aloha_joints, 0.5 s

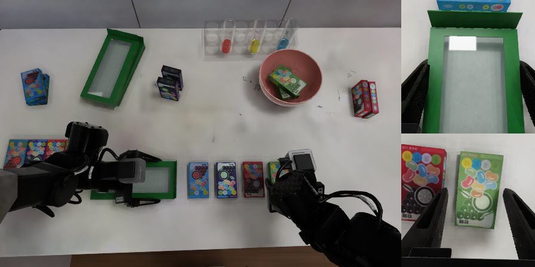R joints 44 98 -34 -3 -23 33, 256 -170 33, 54 4 -84, 8 -100 1, 56. L joints -17 114 -41 -6 -48 64, 267 116 17, 0 -79 -61, -100 1 0, 87. Camera 183 14 622, 30 -1 -95, -2 -100 0
[-0.304, 1.985, -0.716, -0.112, -0.832, 1.109, 0.88, 0.764, 1.719, -0.586, -0.056, -0.394, 0.576, 0.58]

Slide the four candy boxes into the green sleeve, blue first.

[-0.304, 1.985, -0.716, -0.112, -0.832, 1.109, 0.84, 0.257, 1.592, -0.339, -0.387, 0.351, -0.360, 0.57]
